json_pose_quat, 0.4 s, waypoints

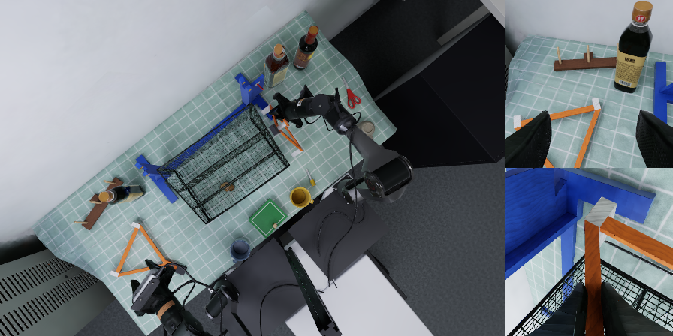R 382 -242 131, 43 43 -79, -84 -12 -52, 11. L 239 359 297, 78 26 -56, 27 -96 -6, 59. Camera 252 -44 1085, 3 -2 -100, -63 -78 0
{"right": {"position": [0.382, -0.242, 0.131], "rotation": [0.319, -0.749, 0.579, -0.040], "gripper": 0.011}, "left": {"position": [0.239, 0.359, 0.297], "rotation": [0.089, -0.878, -0.108, -0.458], "gripper": 0.059}}

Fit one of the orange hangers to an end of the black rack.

{"right": {"position": [0.380, -0.239, 0.125], "rotation": [0.317, -0.751, 0.578, -0.034], "gripper": 0.000}, "left": {"position": [0.240, 0.359, 0.297], "rotation": [0.090, -0.878, -0.107, -0.459], "gripper": 0.060}}
